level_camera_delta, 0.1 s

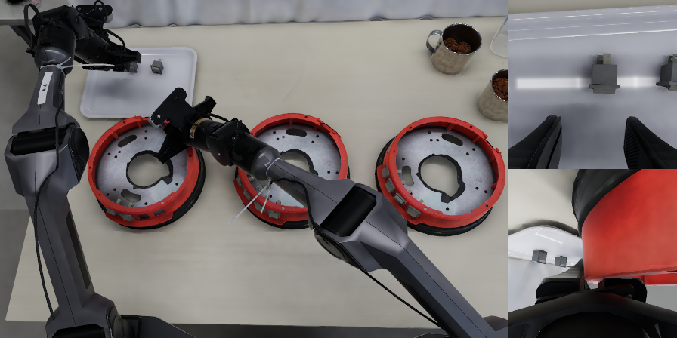R -229 786 436, -65 58 49, -60 0 -80, 13. L -359 783 586, 5 95 32, 99 -1 -13, 43. Camera 853, -6 92 39, 100 7 0

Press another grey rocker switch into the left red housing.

R499518490497498496487 L506511508502499500501
